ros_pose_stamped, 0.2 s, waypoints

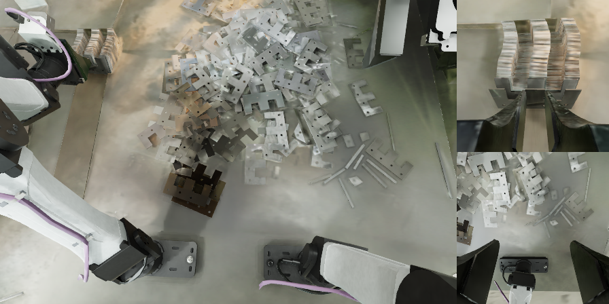R 268 -213 315, 47 0 -89, -1 -100 0, 87. L 464 406 53, 94 -6 -35, -6 -100 1, 22. Camera 51 -7 564, 32 4 -95, 4 -100 -2
right_pose: {position: {x: 0.2678, y: -0.2127, z: 0.3155}, orientation: {x: -0.971, y: 0.004, z: -0.240, w: 0.000}}
right_gripper: {position: 0.0870}
left_pose: {position: {x: 0.4640, y: 0.4065, z: 0.0528}, orientation: {x: 0.821, y: -0.019, z: 0.570, w: 0.021}}
left_gripper: {position: 0.0215}

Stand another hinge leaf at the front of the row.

right_pose: {position: {x: 0.2677, y: -0.2126, z: 0.3156}, orientation: {x: -0.971, y: 0.004, z: -0.240, w: 0.000}}
left_pose: {position: {x: 0.4691, y: 0.4038, z: 0.0506}, orientation: {x: 0.817, y: -0.022, z: 0.576, w: 0.020}}
left_gripper: {position: 0.0000}
